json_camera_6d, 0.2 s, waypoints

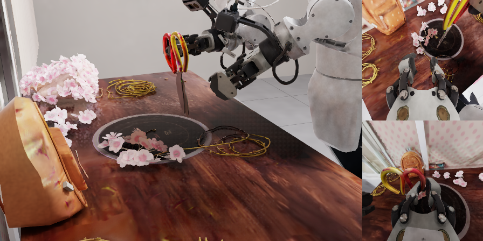R -32 -167 934, -86 28 -42, -48 -17 86, 12. L 80 -73 809, -77 47 43, 24 -40 88, 35. Camera 438, 0 -92 -38
{"right": {"position": [-0.032, -0.167, 0.934], "rotation": [-0.172, -0.945, -0.279, -0.477, -0.168, 0.863], "gripper": 0.012}, "left": {"position": [0.080, -0.073, 0.809], "rotation": [-0.592, -0.783, -0.193, 0.245, -0.403, 0.882], "gripper": 0.035}}

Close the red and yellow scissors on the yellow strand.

{"right": {"position": [-0.014, -0.150, 0.926], "rotation": [-0.180, -0.945, -0.273, -0.465, -0.163, 0.870], "gripper": 0.000}, "left": {"position": [0.085, -0.094, 0.800], "rotation": [-0.498, -0.855, -0.144, 0.346, -0.348, 0.871], "gripper": 0.036}}
